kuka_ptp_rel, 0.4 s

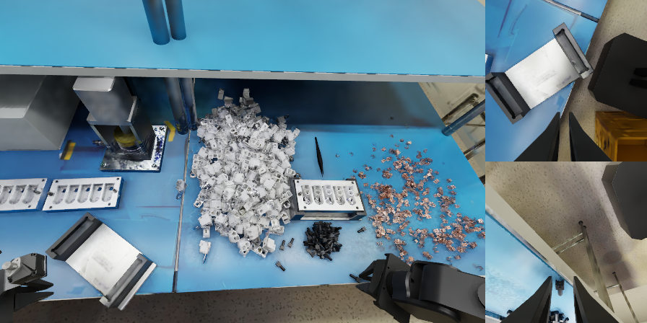R joints -70 57 109 -72 115 -29 -34, 430 -379 14, 12 17 -98, -82 58 0, 22. L joints 56 -47 -65 88 67 -34 -68, 452 205 133, 11 -32 -94, -94 -34 0, 9. Camera 432 -68 553, 50 -10 -86, -7 -99 8

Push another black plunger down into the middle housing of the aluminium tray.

R: PTP_REL {A1 0.19, A2 -0.40, A3 0.07, A4 0.23, A5 -0.03, A6 0.24, A7 0.14}
R: GRIP(21.7)
